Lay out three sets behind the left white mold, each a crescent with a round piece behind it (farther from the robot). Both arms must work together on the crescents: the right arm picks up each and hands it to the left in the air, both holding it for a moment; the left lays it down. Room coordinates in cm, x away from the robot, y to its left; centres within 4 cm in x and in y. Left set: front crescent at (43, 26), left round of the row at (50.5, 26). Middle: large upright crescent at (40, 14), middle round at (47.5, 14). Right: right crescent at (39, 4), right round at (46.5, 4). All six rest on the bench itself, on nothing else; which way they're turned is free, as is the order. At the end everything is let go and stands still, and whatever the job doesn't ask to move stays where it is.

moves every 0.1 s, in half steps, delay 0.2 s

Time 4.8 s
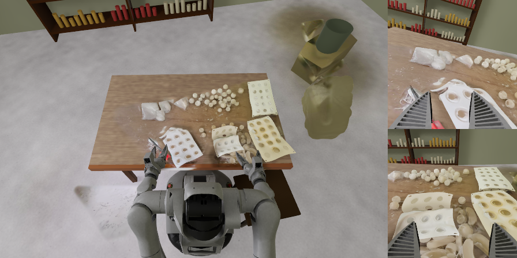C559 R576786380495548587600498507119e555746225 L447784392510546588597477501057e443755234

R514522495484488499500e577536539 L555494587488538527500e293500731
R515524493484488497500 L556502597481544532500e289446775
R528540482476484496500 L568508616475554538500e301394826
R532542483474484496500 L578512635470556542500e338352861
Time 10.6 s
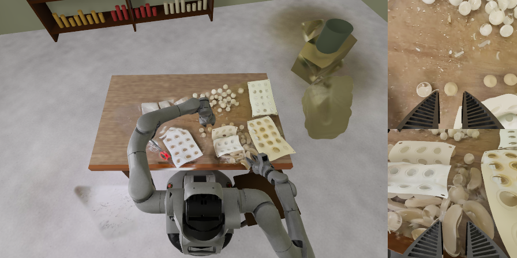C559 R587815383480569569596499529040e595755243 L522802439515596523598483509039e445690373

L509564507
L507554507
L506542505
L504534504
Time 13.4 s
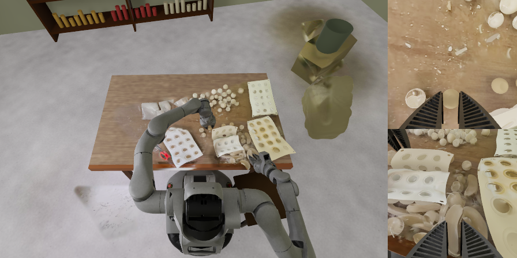C559 R588807383480569570595498530022e597754245 L523812441516597518598482509027e453696373

R374462537512442483490 L369480571526504504500
R361472546514434481490 L361494572528504504500
R367472551516434481490 L363492570526504504500
R369470553516436479490 L366492569526504502500
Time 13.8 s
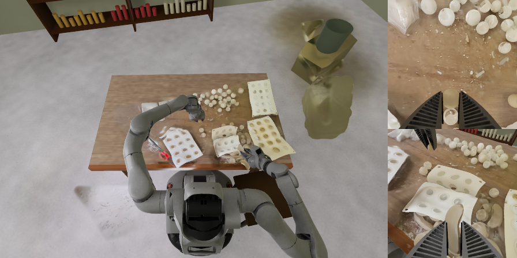C559 R568795387464567565581488557022e609750254 L503804452515594531599484503027e435690371

R369470555516436479490 L364494568526504502500
R375466557518436479490 L370508565524504504500
R380460560520438480490 L376516565522502504500
R413462551518454483490 L422552547514500501500
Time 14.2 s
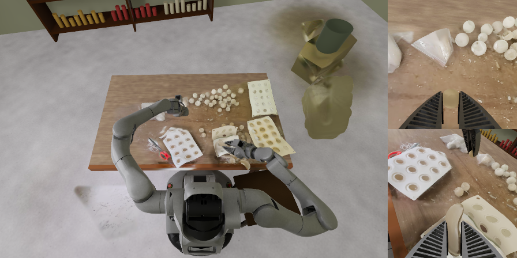C559 R544792395448567552551475583022e623743276 L480803464515588545599485496027e419690367

R451456556517468485490e497488606 L457584532506498501500e507560507
R476454548515482491490e483538557 L487578513e515556509
R483454539512492499490e481544530 L494566497
R490474517 L498534498
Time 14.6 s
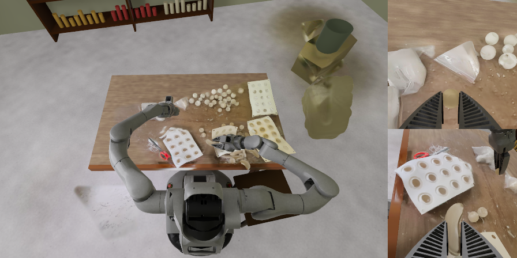C559 R525790401439570537517465592022e629730302 L463812475514582555599487494027e414696365

L500510502
R502504496 L500502504
R502504496 L498502504
R502506498 L496502504
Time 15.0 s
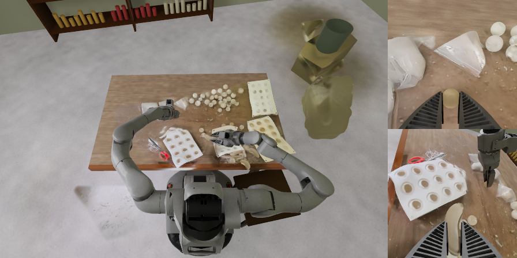C559 R523785405438568539514461591022e627735306 L463818475514583554599487494027e415700366

R500504498 L498502504
R502504498 L498502504
L498502504
L498502504
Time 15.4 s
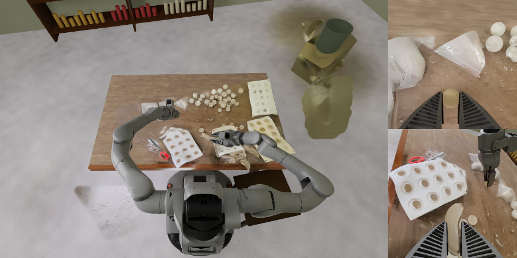C559 R523786405438568539515461591022e627735306 L463818475514583554599487494027e415701366

L498502504
hold
hold
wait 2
L498500500500500500532
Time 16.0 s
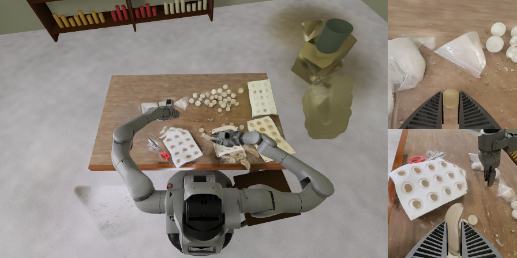C559 R523786405438568539515462591022e627735306 L463818475514583554599487494027e416701366

L498500500500500500532
L497476488500500500520
L494454475
L498416454504510500500
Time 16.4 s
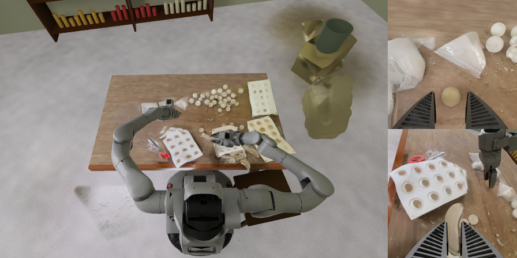C559 R523786404438569539515462591022e627735306 L463818475514583554599488494054e414700365

L504390436506520501500
L520410431512540503500
L534440435518556506500e429488438
L544464428518562506500e439502440
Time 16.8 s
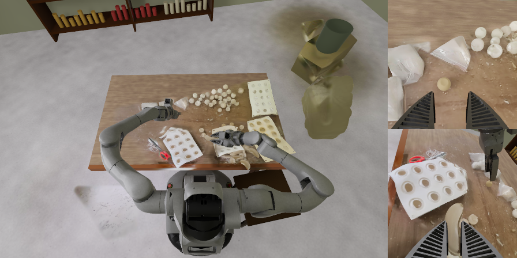C559 R523786404438569539515462591022e627735306 L464802465520581555598489482056e403693358

L541482421516560505500
L545480424516560503500
L546470430518562504500
L546466436520562504500
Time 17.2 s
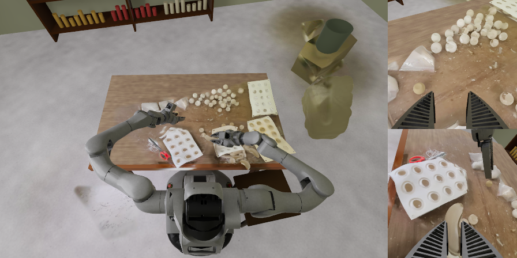C559 R523786404438569539515462591022e627735306 L474794451541575552580498440056e392691347

L548464436520560504500
L550464436518560504500
L552464436518562504500
L550466438520562504500e498510500
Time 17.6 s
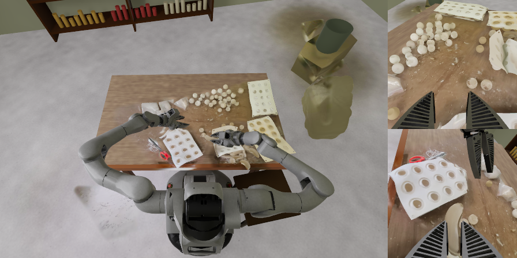C559 R523786404438569539515462591022e627735306 L484789437560570539545510411056e388691341

L548466438520562502500e503512508
L548478430518562504500
L550474434520562504500
L560472437520562504500
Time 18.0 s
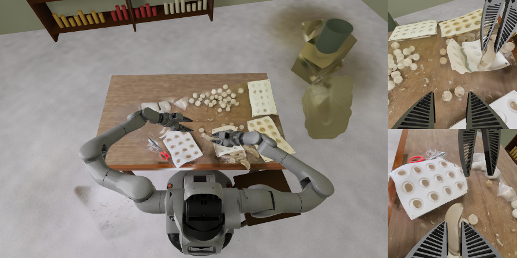C559 R523786404438569539515462591022e627735306 L494782423571568518501524403056e389691342

L564476437520564504500
L578516455514542501500e544526550
L593554472506520501500e546544548
L572566476498508500500
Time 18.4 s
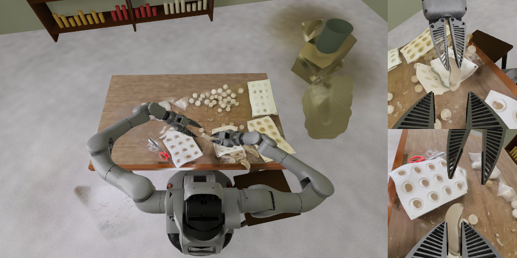C559 R523786404438569539515462591022e627735306 L505779411572570496460536416056e395692350

L551548486
L524522498
L508508501
L500502504
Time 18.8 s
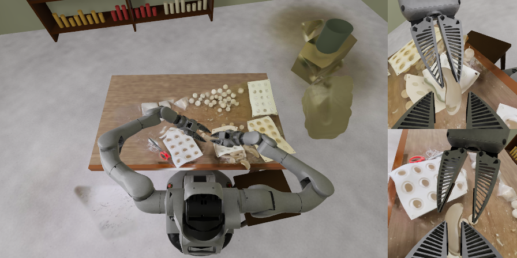C559 R523786404438569539515462591022e627735306 L518788407571569492455537419056e401698357

hold
hold
hold
hold
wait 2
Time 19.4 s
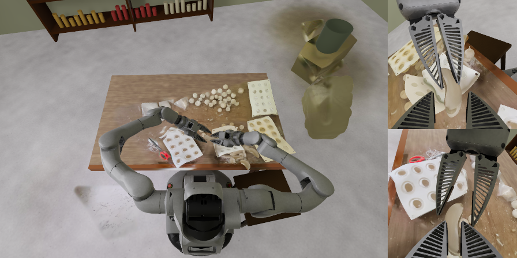C559 R523786404438569539515462591022e627735306 L518789407571570492455537419056e402698357

hold
L500500500500500500460
L500500500500500500460
L500500500500500500473
L500500500500500500491
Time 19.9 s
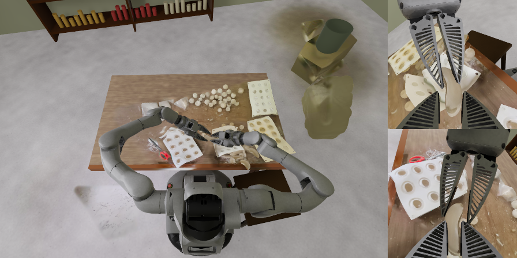C559 R523786404438569539515462591022e627735306 L518789407571570492455537419039e402698357

L500500500500500500492
L500500500500500500492
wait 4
R498500498498500500516
R498500498498500500516
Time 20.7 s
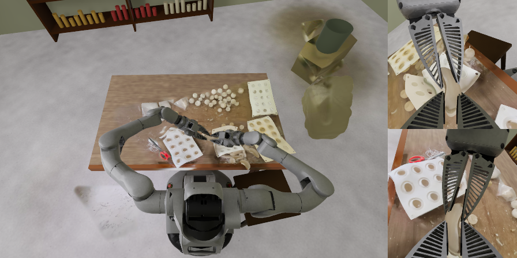C559 R523786405438569539515462591022e627735306 L518789407571570492455537419021e402698357

R515482493500502500512e495514484
R527466484e499512468 L500498500
R564492461492512503500 L483486507500496500490
R595508450486524505500 L465474513498492500490
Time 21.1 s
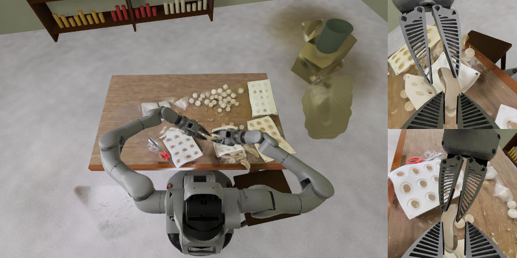C559 R525783405439568540515461591035e627735305 L518789407571570492455537419021e402698357

R614546442479538508500e469566377 L456484540490468497490
R615570446477546512500e458568378 L460500565482448494490
R612562458479548514500 L460516571480440494490
R616556464479548512500 L462522567480440494490
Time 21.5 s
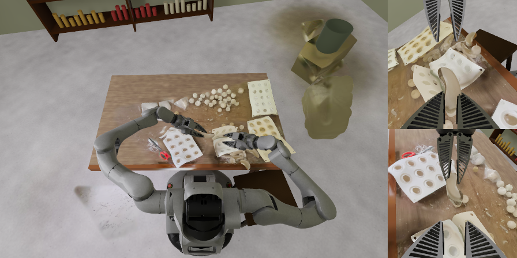C559 R542780400444569546530465589036e625742288 L513786411572569498464535414021e398697354

R617552466481548510500 L464524565478442494490e480522478
R617548468483548509500 L464524567479442492490e487524485
R619546470483548509500 L465538557476440494490
R621544472483548511500 L465534559478442494490
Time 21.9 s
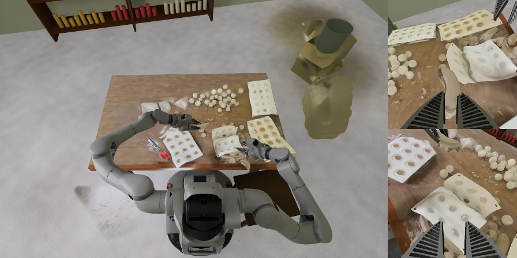C559 R566790393454571553560481577036e617750269 L506788428572567521506524403021e393698349

R615544474485546511500 L468528563480444494490
R611542476485544509500 L469532561480444494490
R580530481489532507500 L475556554484456497490
R553516491493522505500 L482580543488468497490e526556520
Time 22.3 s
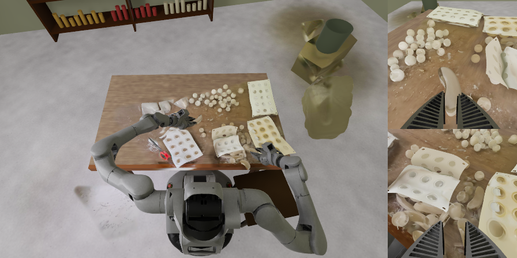C559 R590799387469575558583493555036e611753261 L498794442562568540548509413020e393702349

R524504500498512504500 L494588526492484497490e525560516
R510496505 L500600504494496497490
R503494506e508490497 L504572500
R501496506e510486495 L506544501
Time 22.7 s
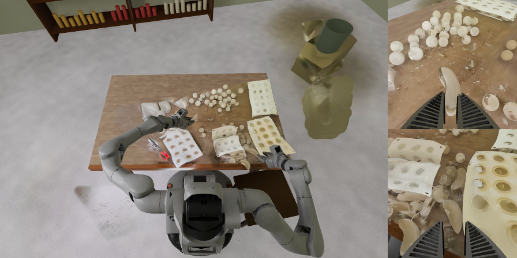C559 R602804383475578557592500540036e609755260 L493809453552570549568501427020e398711353

R502500504 L506518501
R502498502 L504506500
R502496504
R502496504
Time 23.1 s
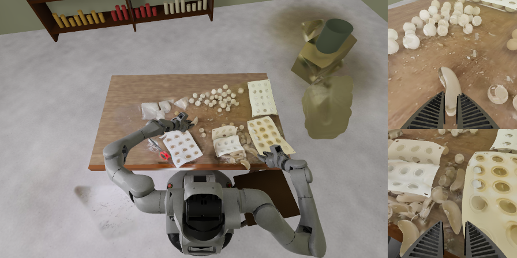C559 R602804384476578557592500539036e610754259 L493818453552570549568501427020e400715354

R500496504
R500496504
R500498504
R500498504
R500496504
R500498504
R500498504
R500498504
R500498504
R496510496508508501500 L500500500500500500535
R493522487516518503500 L500500500500500500535
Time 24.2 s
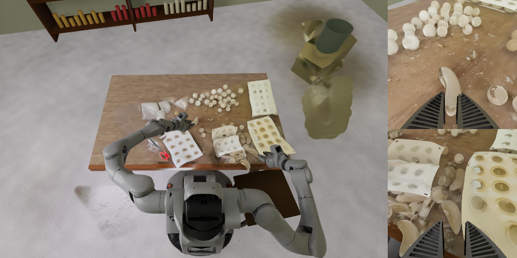C559 R602804384476578558592500539036e608754258 L494817453552570549568500427020e400715354

R490540475520528506500 L493484491500500500524
R493548469524536506500 L483468484500500500505
R491548487520528506500 L468444473
R495548506512520505500 L459424468
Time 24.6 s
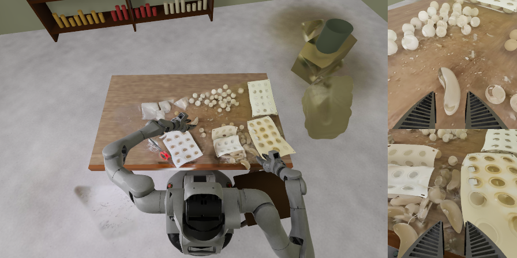C559 R601807382481572567596498529036e597758249 L494817452553570549568500426052e400715353

R500536526506510501500 L464436475
R501522534 L473456484
R500504540 L487478491
R501498536 L494490497
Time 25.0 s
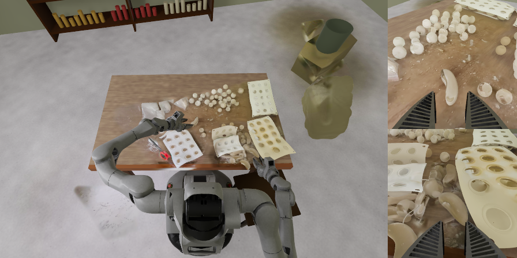C559 R599818383489565575599500515036e579761241 L487805446553570548567500426053e392708346

R500498526 L498496500
R498498518
R491498507
R486500499
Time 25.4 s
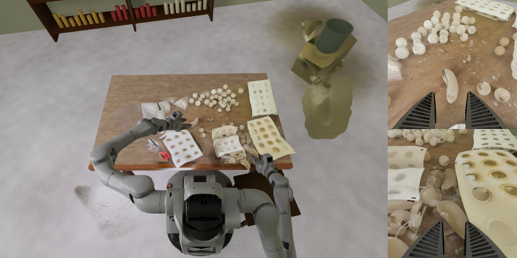C559 R598818388489564576599499515036e580764245 L486803445552570549568501426053e390707345

R482500494
R485502491
R485500491
R485500491
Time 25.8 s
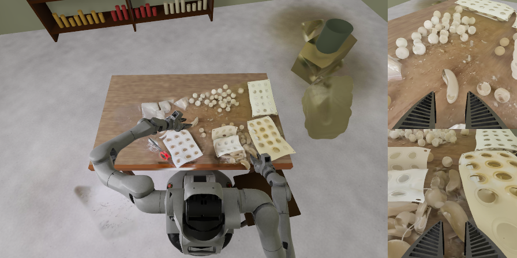C559 R595818388490564576599499515036e579764245 L486803445552570549568500426053e390707345

R492502495
hold
hold
hold
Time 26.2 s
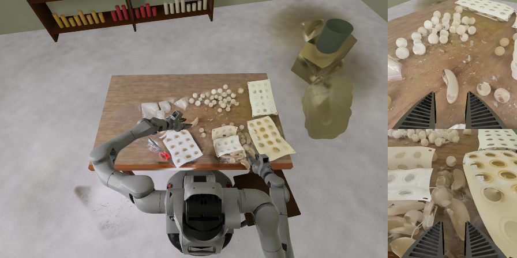C559 R592818387489564576599499515036e578763243 L486803445552570549568500426053e390707345

R508502503498494500500
R511500509496488500500
R513496515494486497500
R506496519496484500500
R502496520496484500500
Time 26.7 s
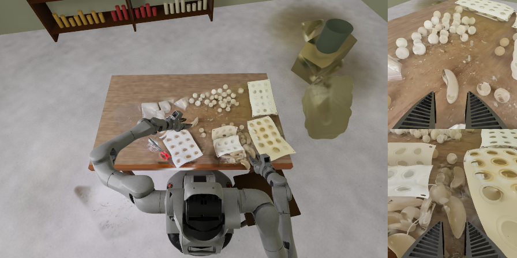C559 R594819387486566574598498520036e582763245 L486803445552570549568500426053e390707345

R502494520496486500500
R500492520496486500500
R500494518496486500500
R501492514500492500500
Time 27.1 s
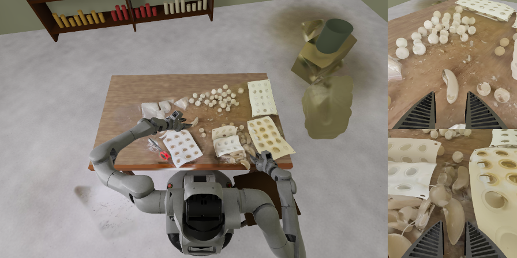C559 R595819390480569570596499529036e591763251 L486803445552570549568500426053e390707345

R501492508
R497494506
R498494504
R500494504
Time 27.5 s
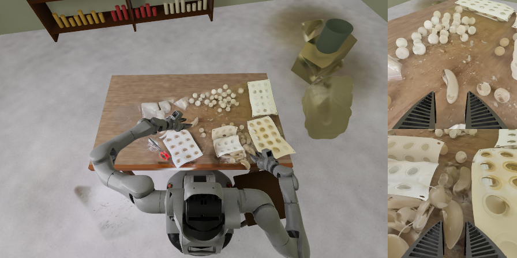C559 R595819391476570567594499534036e596762254 L486803445552570549568500426053e390707345

R498494504
R498494504
R498494504
R500494504
R500494504
R498496504
R498496504
R498496504
R498496502500500500475
R498496502500500500475
R500496502500500500489 L505496492502506502500
R500496502500500500491 L508490483504512502500
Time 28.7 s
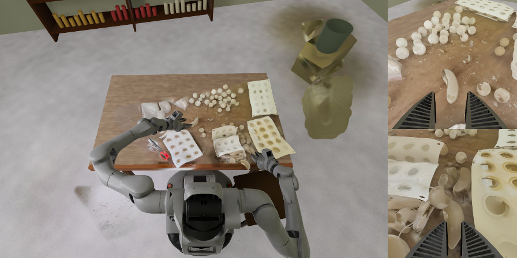C559 R595819392476570568594499534022e596762254 L486803445552570549568500426053e390707345

R501482492500500500491 L515480467510522503500
R504466482500500500491 L520472454514530501500
R496434478 L525464446516536501500
R486410479500496500490 L523462442516540503500
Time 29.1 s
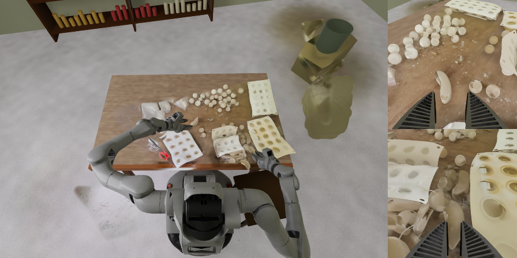C559 R596816391477569568594498534021e596762254 L489800440557569545559505419053e389705343

R438424499507480495490 L525462440516540501500
R394450515511468489490 L527460442518540502500
R374468523513462487490 L527462440518540502500
R375474529515462485490 L528462438518540502500
